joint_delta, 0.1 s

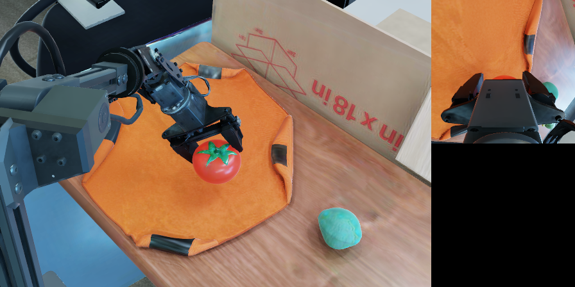R joints 39 15 21 -37 56 14, 308 136 60, 36 -35 -86, 61 -61 51, 52. Camera 18 -183 567, 44 49 -76, 74 -67 0

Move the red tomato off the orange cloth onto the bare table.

R493477532495490499494
